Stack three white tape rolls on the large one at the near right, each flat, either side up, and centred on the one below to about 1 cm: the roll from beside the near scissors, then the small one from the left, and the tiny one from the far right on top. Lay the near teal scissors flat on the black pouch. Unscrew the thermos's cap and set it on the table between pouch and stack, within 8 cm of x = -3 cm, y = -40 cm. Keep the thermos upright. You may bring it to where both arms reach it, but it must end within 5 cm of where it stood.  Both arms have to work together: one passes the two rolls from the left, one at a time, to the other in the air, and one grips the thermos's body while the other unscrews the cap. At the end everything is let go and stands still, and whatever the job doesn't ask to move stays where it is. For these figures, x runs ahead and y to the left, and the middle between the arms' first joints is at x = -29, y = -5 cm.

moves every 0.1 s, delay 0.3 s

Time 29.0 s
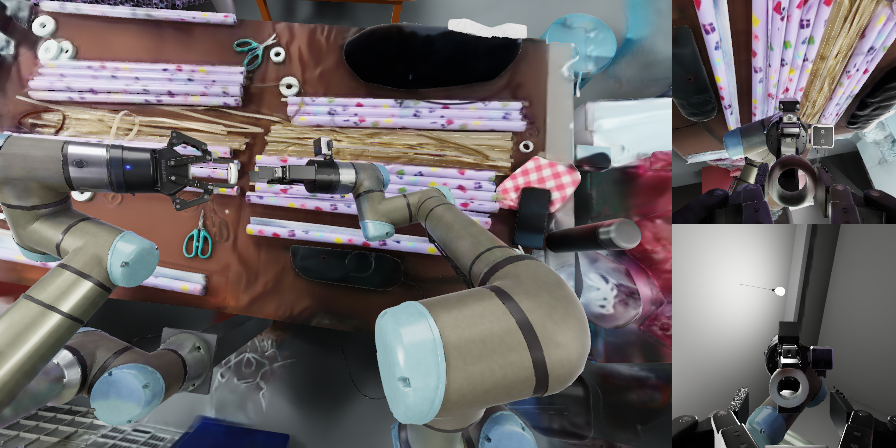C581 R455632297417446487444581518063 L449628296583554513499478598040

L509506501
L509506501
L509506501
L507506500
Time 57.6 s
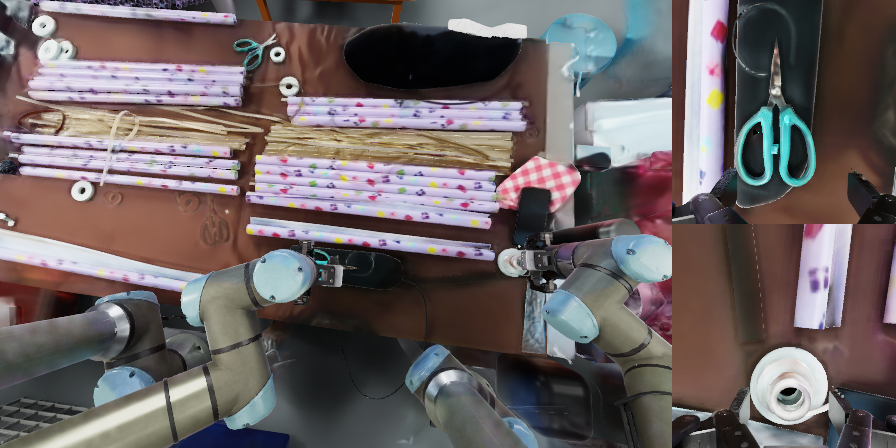C581 R617697254500600500502500600073 L477682249499600500493500400088

R501483501
R500483500
R500483500
R500483500
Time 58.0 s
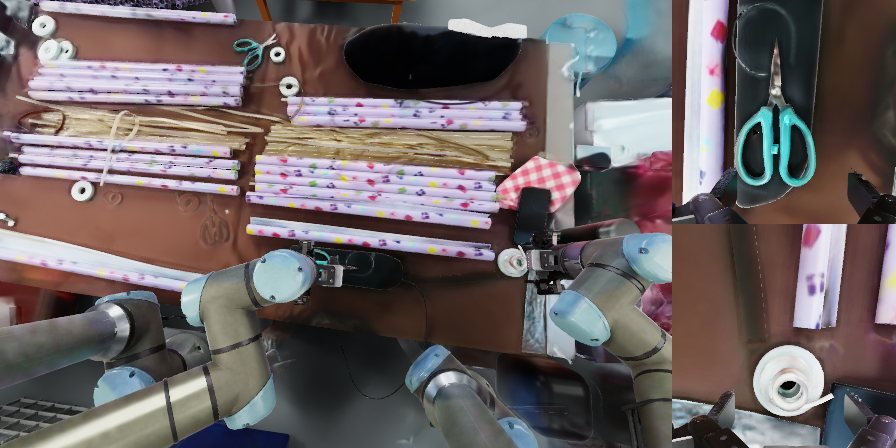C581 R617691254500600500502500600088 L477682249499600500493500400088

R501490501
R501495501
hold
hold
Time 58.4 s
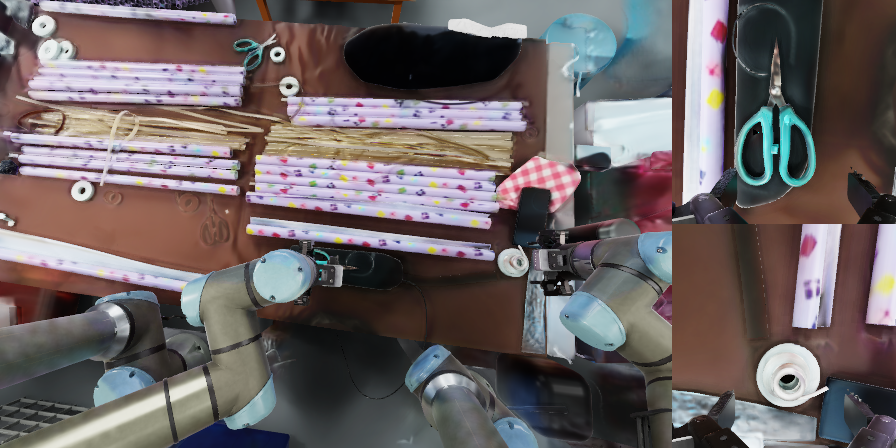C581 R617686254500600500502500600088 L477682249499600500493500400088

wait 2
R500502499500501502500
R499506496502505506500
R499512493504511513500
R498515490506518519500
R499515491509523524500
R501512493512528527500
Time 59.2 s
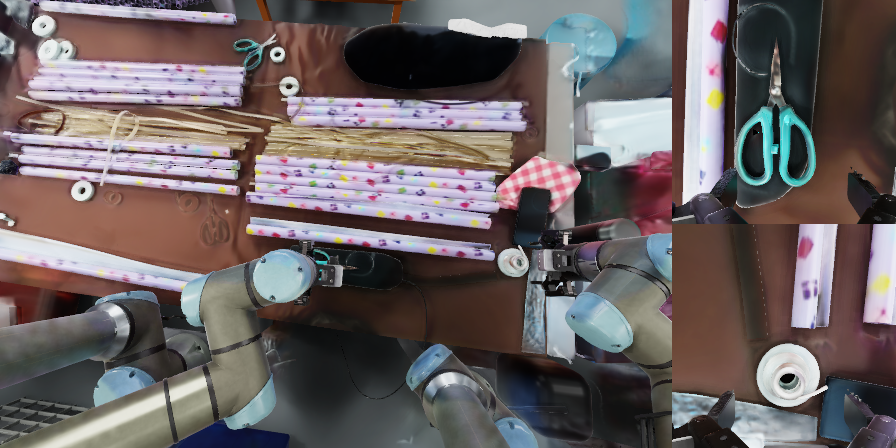C581 R617686254495600501506499600088 L477682249499600500493500400088

R506506498516532528500
R514498502519536529500
R525489505522539528500
R537482505523541526500
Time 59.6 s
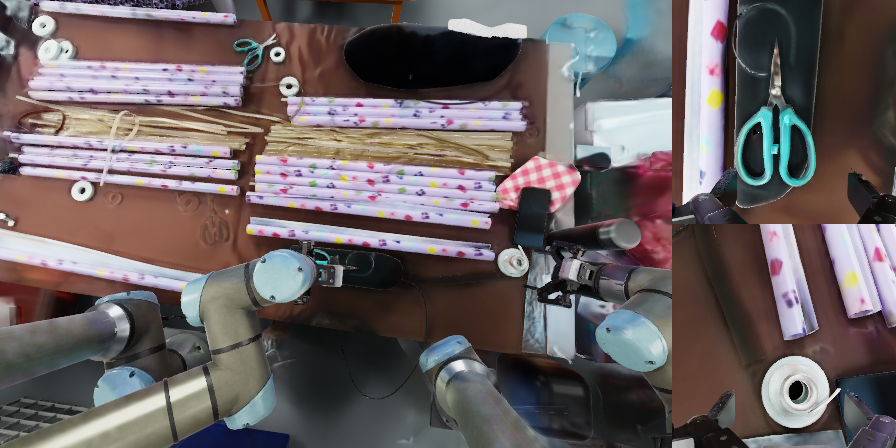C581 R618691251469593520537493593088 L477682249499600500493500400088

R546477503524541523500
R553474497523539519500
R555474491522536515500
R552477487518531512500
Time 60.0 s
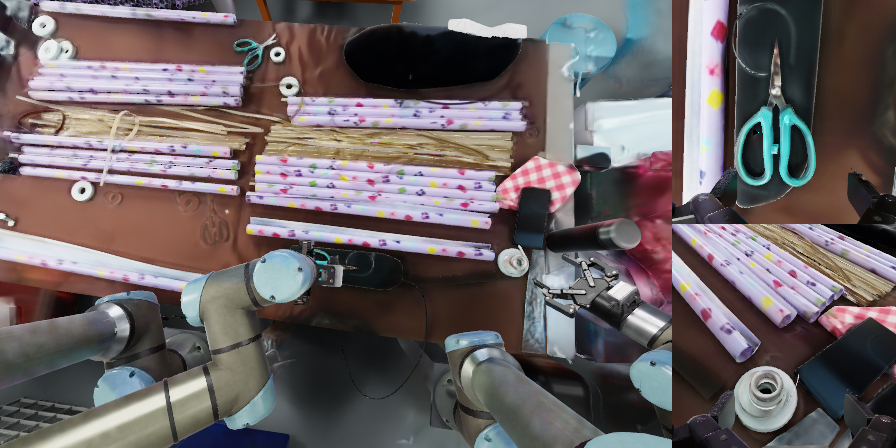C581 R628686252461568561579491561088 L477682249499600500493500400088

R541483486514524509500
R526490490508514505500
R511496495504506502500
R502499499
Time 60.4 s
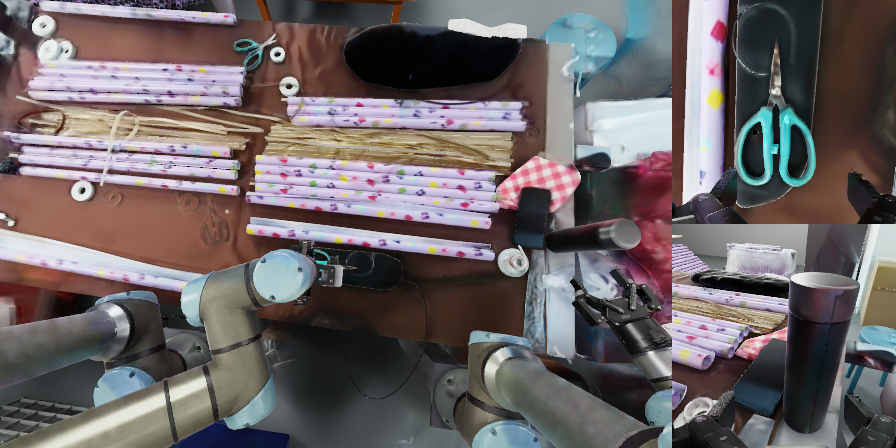C581 R646678250481545587597497523088 L477682249499600500493500400088

hold
hold
hold
R499502506
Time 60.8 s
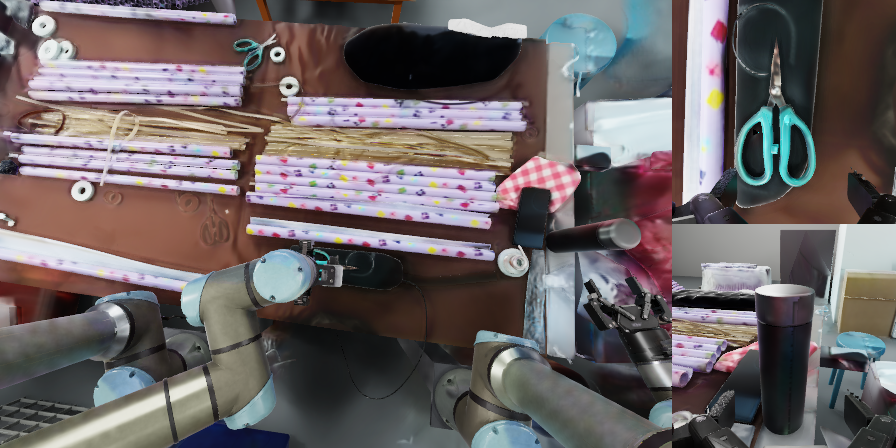C581 R652675247490537592599500510088 L477682249499600500493500400088

R498504512
R496506516
R496506516
R496506516
R496506516
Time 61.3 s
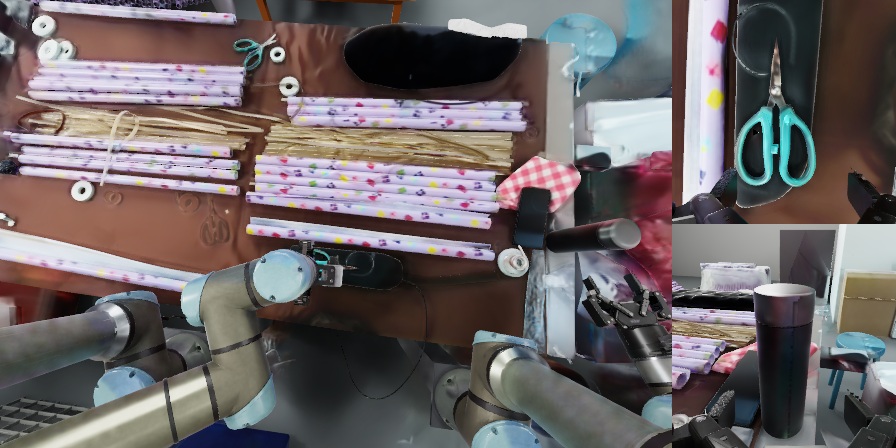C581 R652676250491537592599500510088 L477682249499600500493500400088

R496506516
R497504512
R497505512
R498505513
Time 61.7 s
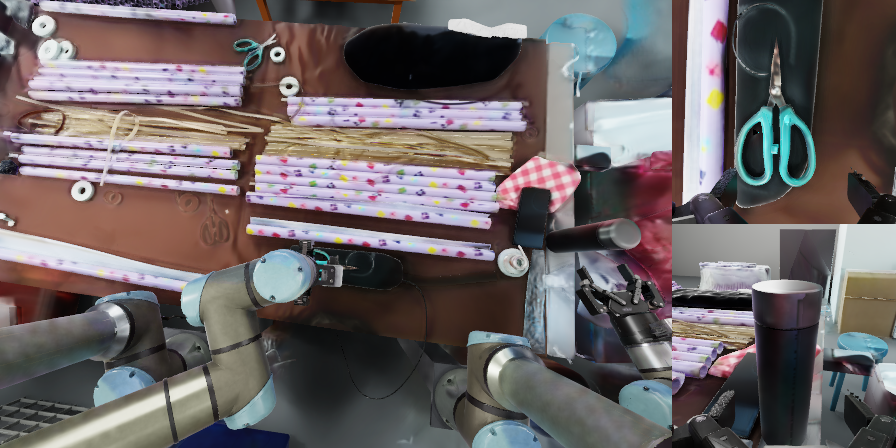C581 R651678255491537592599500510088 L477682249499600500493500400088

R497507516
R497506516
R497507515
R498505511
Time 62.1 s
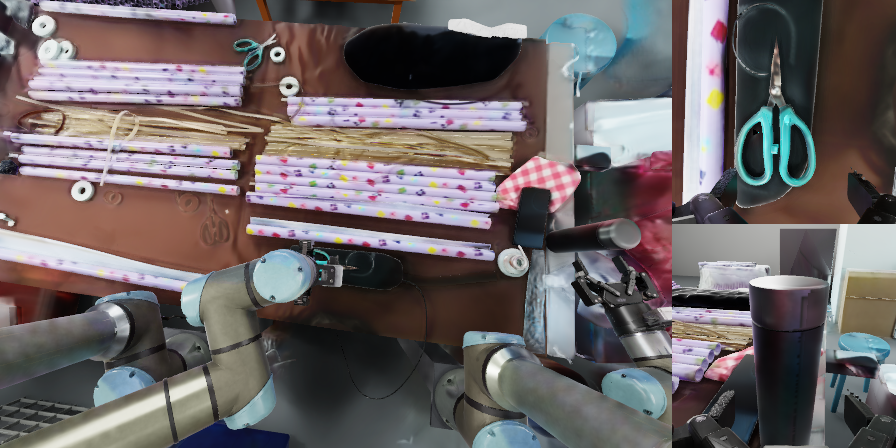C581 R650680260491537592599500510088 L477682249499600500493500400088

R498505511
R497505513
R496507516
R497507515
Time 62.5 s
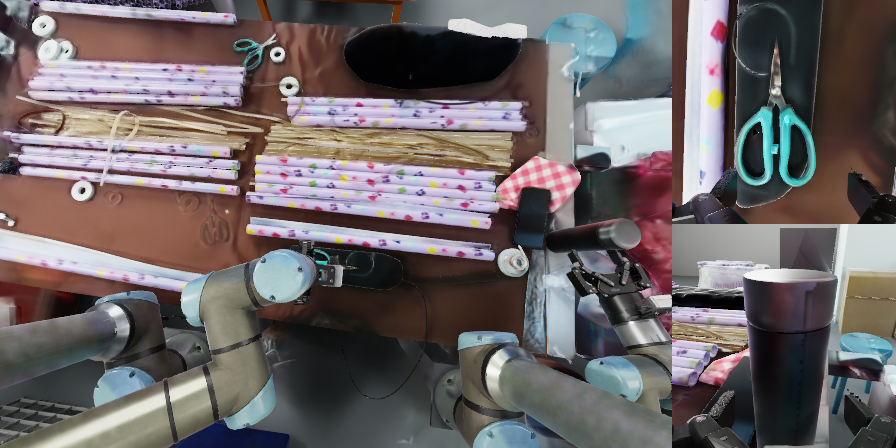C581 R650682265491537592599500510088 L477682249499600500493500400088

R497507515
R498505511
R499503509
R500502507
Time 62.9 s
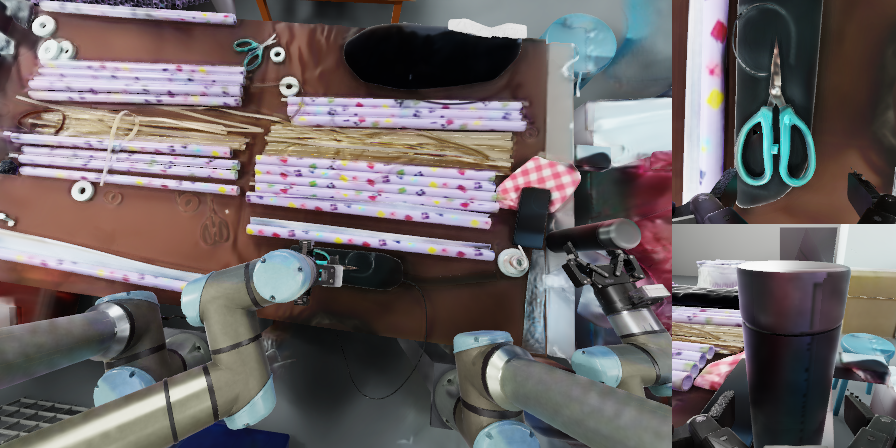C581 R649684270491537592599500510088 L477682249499600500493500400088

R499502505500500500460
R499501502500500500460
R499500500500500500460
R499500501500500500460
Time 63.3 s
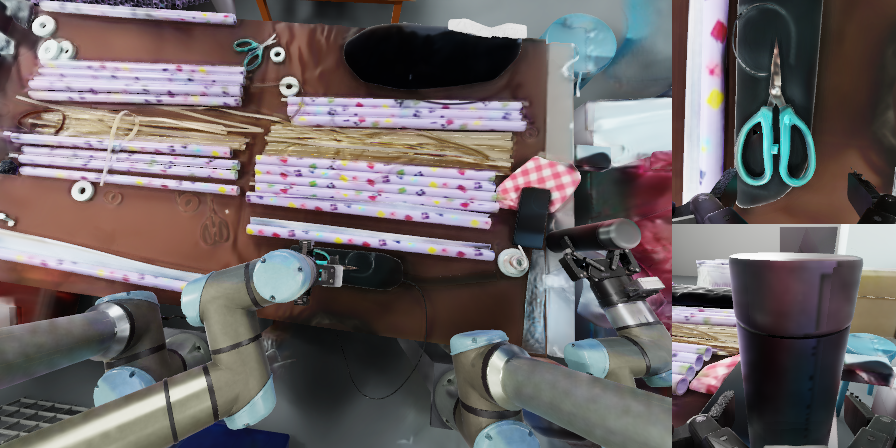C581 R649685273491537592599500510087 L477682249499600500493500400088

R499500501500500500460
R499500501500500500460
R499495500500500501460
R500489500
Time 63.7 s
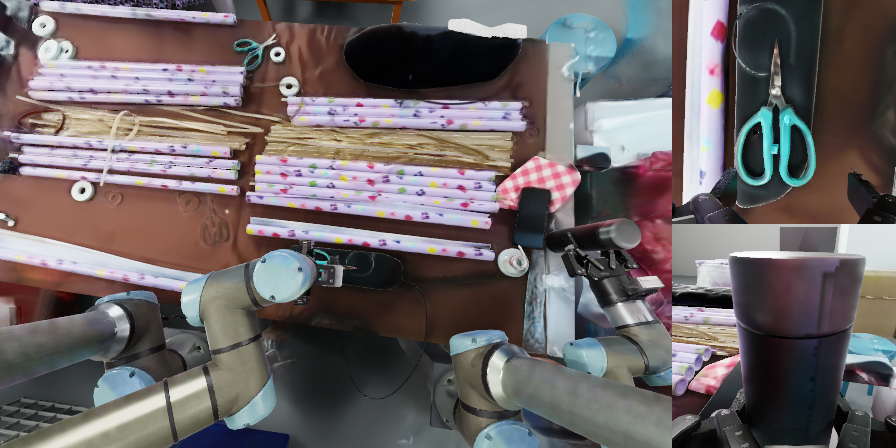C581 R649685273491537592600500510066 L477682249499600500493500400088

R500483500
R502482500
R501482500
R502482500
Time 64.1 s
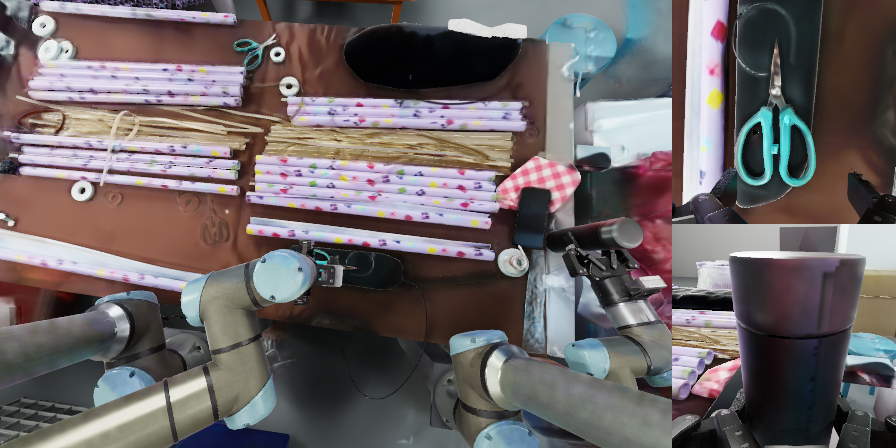C581 R648683274490537592599501510066 L477682249499600500493500400088

R501482500
R502483500
R502489500
R502495500
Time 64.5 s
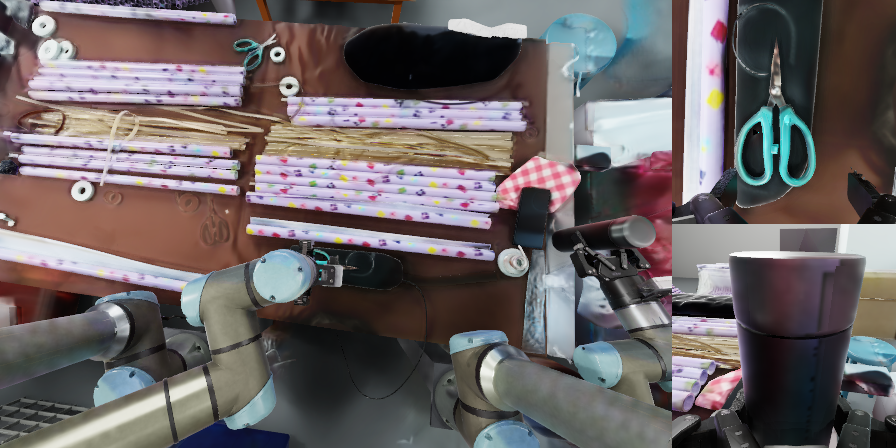C581 R648677273490537592599501510066 L477682249499600500493500400088

hold
hold
hold
hold
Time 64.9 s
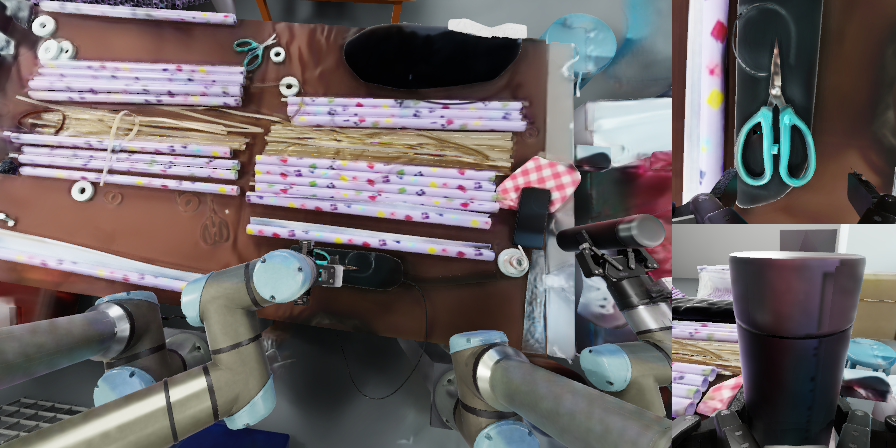C581 R648674273490537592599501510066 L477682249499600500493500400088

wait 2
L503498501
L511493504
L522486510
L533479516
L541472521
L547467524500501500500
L551464527
L553462530
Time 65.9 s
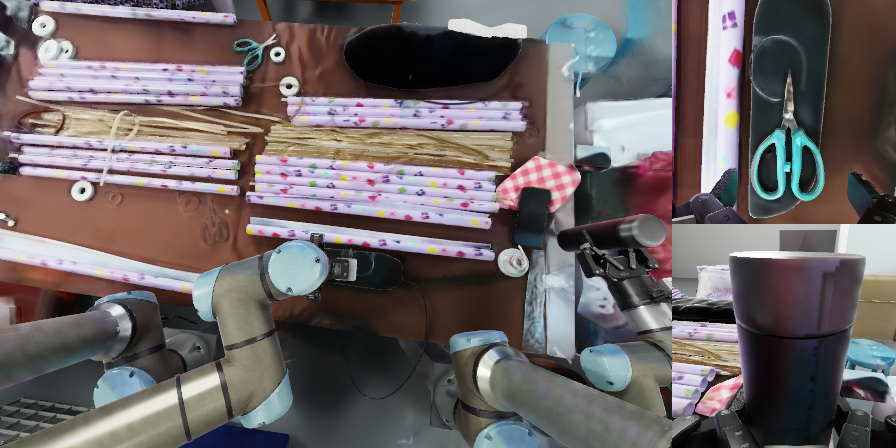C581 R649674273491537592600501510066 L486676253500600500493500400088

L553461532500501500500
L550461533
L547463532500502500500
L542465531
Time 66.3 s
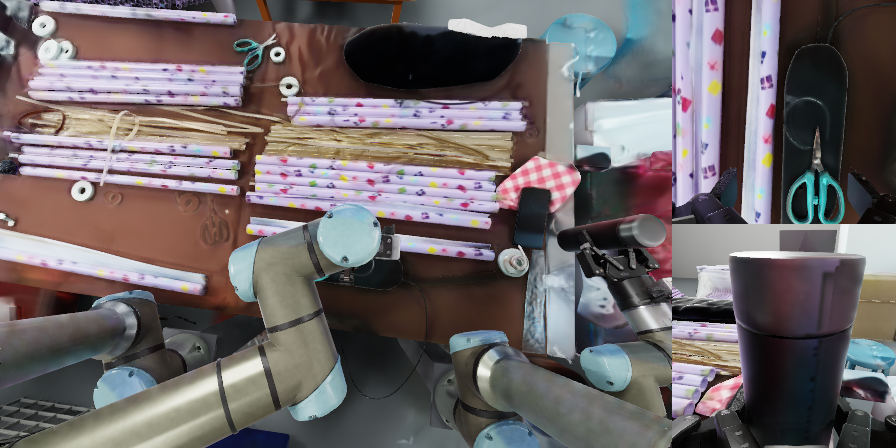C581 R649674273491537592600501510066 L505662263500600500492500400088

L537468529
L531472527499501501500
L526477523
L520482519
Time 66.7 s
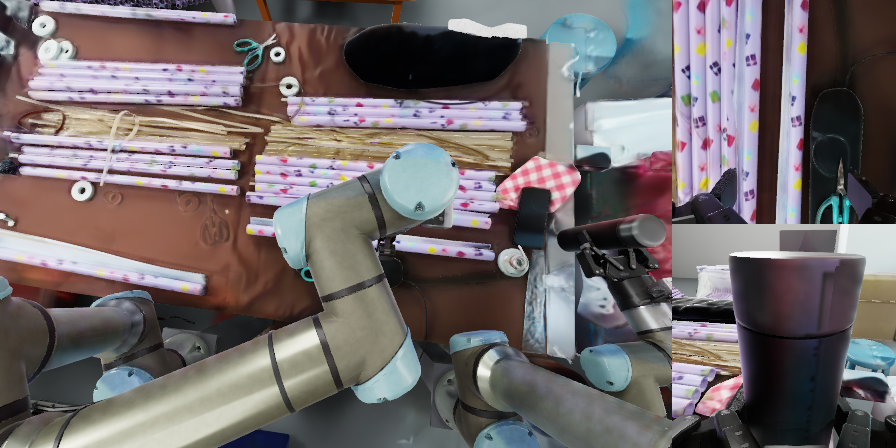C581 R649674273491537592600501510066 L522648275501600500491501400088

L514488513
L508493508
L503498503
hold
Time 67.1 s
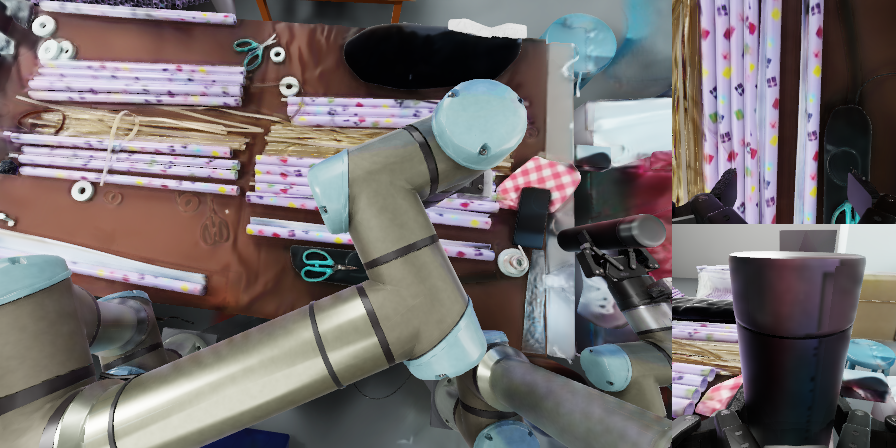C581 R649674273491537592600501510066 L531639283500600500490500401088

L500502501
L500502500
hold
hold
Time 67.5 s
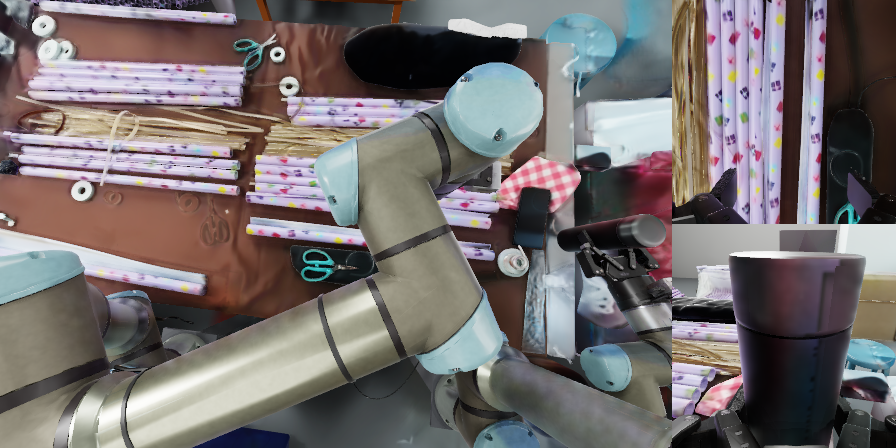C581 R649674273491537592600501510066 L532637285500600500490500401088

hold
R495500504500498500490
R479499513500494500490
R456499526500489500490
R432498537500483500490
R411498542500479500490
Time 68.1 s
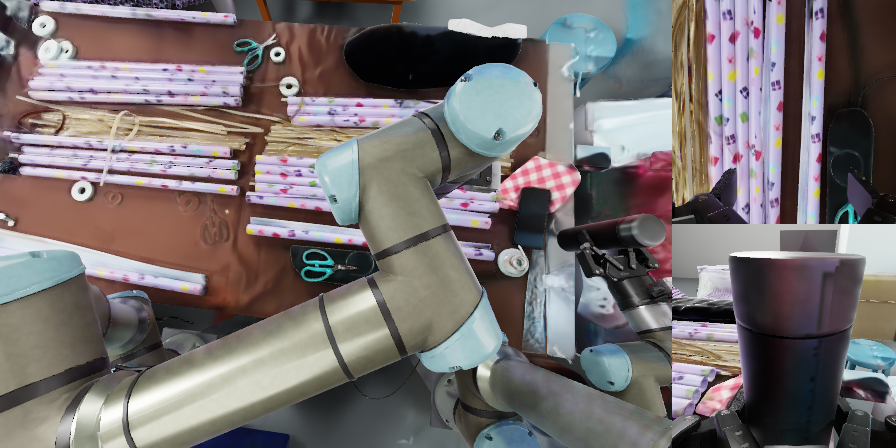C581 R649674274490537592599500510066 L532638285500600500490500401088

R393498540500475500490
R379497534500472500490
R369498524500470500490
R366497513500470500490
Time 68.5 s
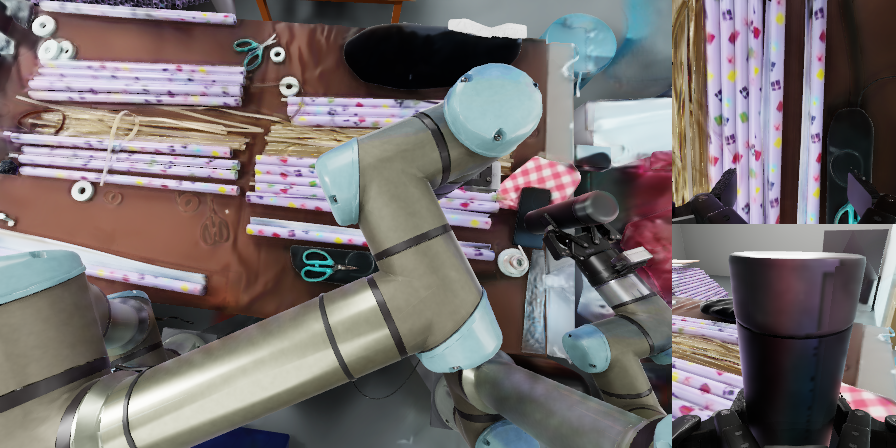C581 R622673287470537588595500533066 L532638285500600500490500401088

R370497501500471500490
R378497490500473500490
R391497482500476500490
R409498478500480500490
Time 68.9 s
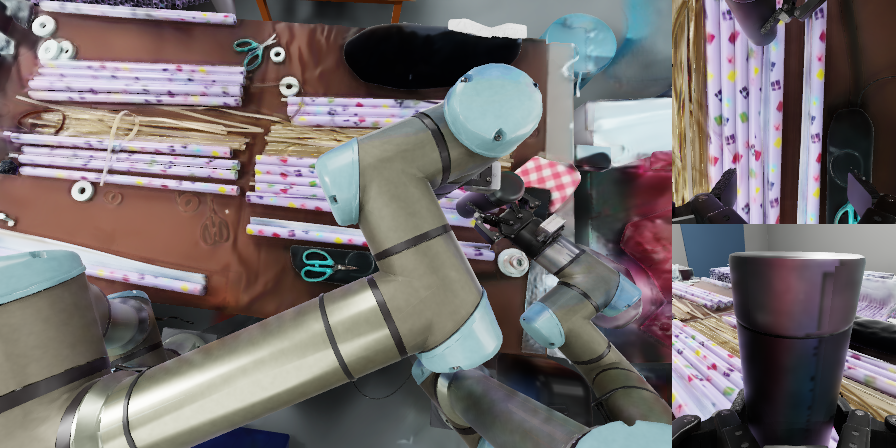C581 R581672295443537573579500561066 L532638285500600500490500401088

R431499478500484500490
R458500485500490500490
R481500492500496500490
R495500498
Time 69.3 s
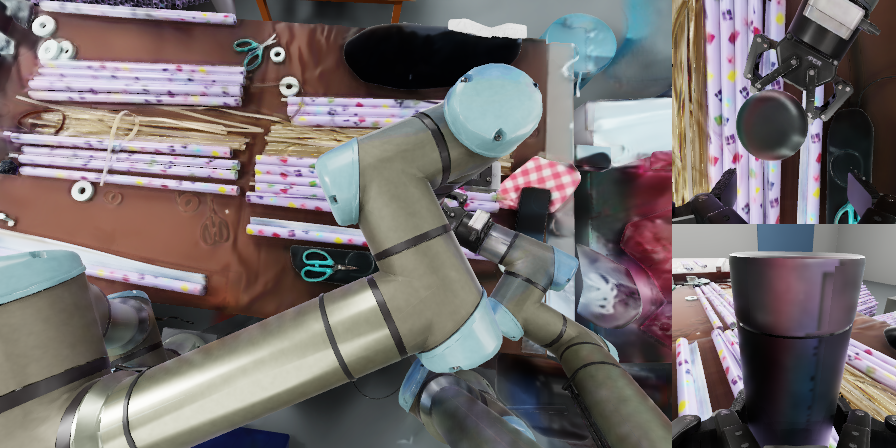C581 R540671290423537552556500583066 L532638285500600500490500401088

hold
hold
hold
hold
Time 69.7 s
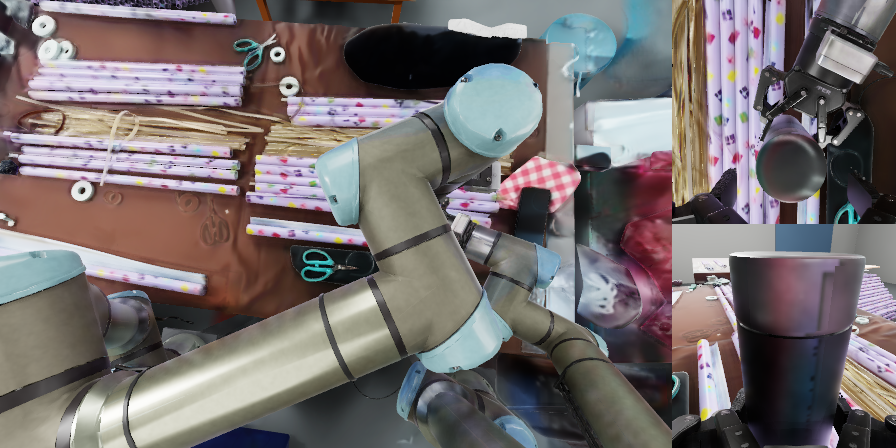C581 R530670287419537546549500587066 L532638285500600500490500401088

L498506501
L497511502
L496515504
L496509504
L497510503
L499511501
